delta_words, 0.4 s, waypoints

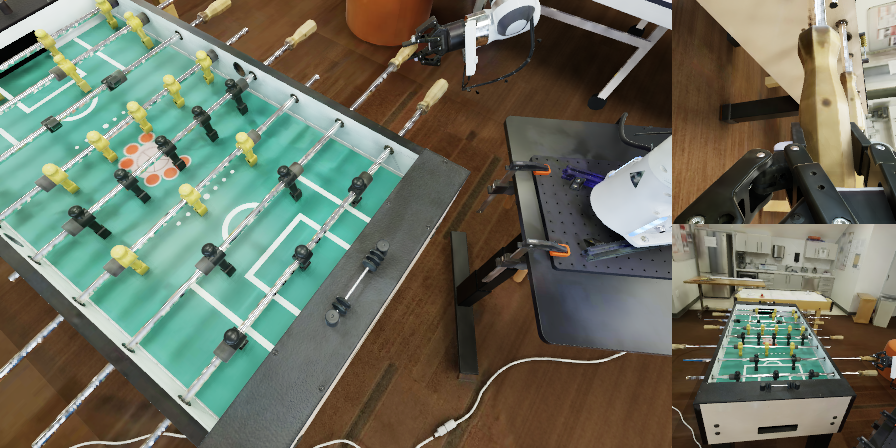R 212 689 921, -95 30 -7, -30 -93 22, 35. Camera 763, 0 89 45, 100 0 0

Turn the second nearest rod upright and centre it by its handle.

R left 2 near 8 tipaway 13 cw 2 tipleft 18 close 35
